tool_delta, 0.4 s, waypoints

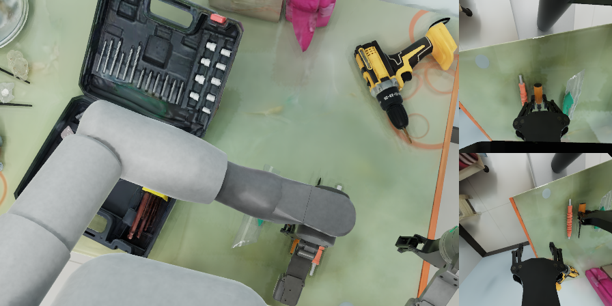R 327 926 83, 0 100 0, -86 0 51, 71. L 138 1044 134, 0 100 0, -94 0 35, 20. Camera 1075, 0 96 28, 100 0 0

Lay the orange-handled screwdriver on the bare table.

R500500500500500500501 L501501507500500501513
